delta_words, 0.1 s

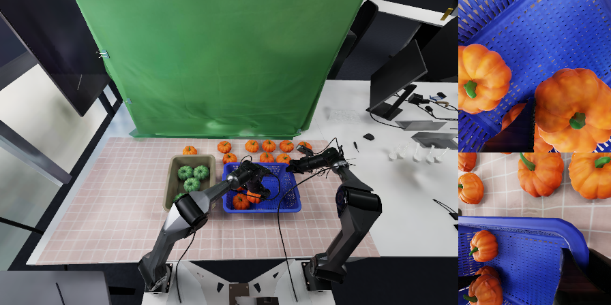R 324 760 499, -52 82 24, 85 53 2, 18. L 145 768 374, 24 97 6, 77 -15 -62, 78. Camera 852, 2 78 62, 100 -3 0

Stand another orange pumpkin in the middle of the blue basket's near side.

R right 0 tipaway 0 close 5 L right 12 down 1 near 6 ccw 1 close 5
